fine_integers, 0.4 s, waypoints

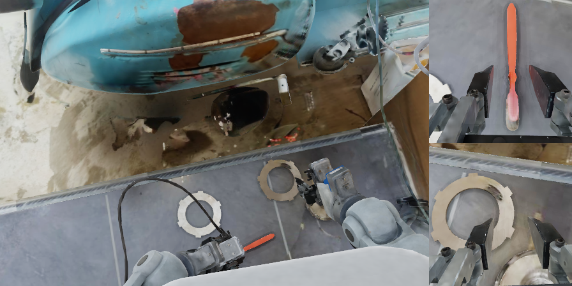R 358 -231 36, 55 17 -82, 30 -95 0, 36. L 208 -44 38, 18 -55 -82, -95 -30 0, 37. Camera 100 29 1191, 31 -5 -95, -15 -99 0
35809,-23135,3585,-28791,-4393,-9105,3641,20802,-4370,3785,21697,-15982,6946,3675

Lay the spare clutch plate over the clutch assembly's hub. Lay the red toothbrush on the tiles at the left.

37370,-22364,963,-28781,-4399,-9098,3608,21010,-6072,1379,21697,-15982,6946,3648
